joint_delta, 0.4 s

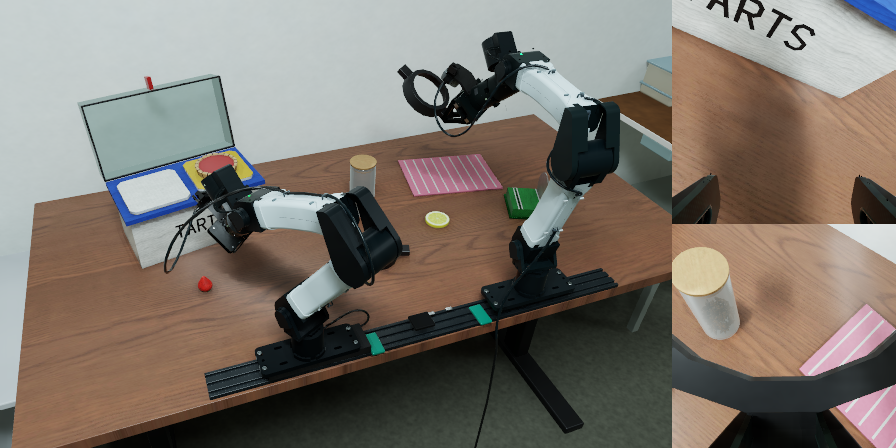R joints -4 74 76 -51 -25 -33, 343 -207 298, 63 37 -68, 58 -81 10, 26. L joints 27 54 32 -22 22 -14, 275 326 158, 76 -2 -65, 34 -84 42, 61. Camera -728 453 922, 75 -27 -61, -33 -94 0

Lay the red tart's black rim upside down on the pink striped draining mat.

R521692537502674779485 L522632490539272639501
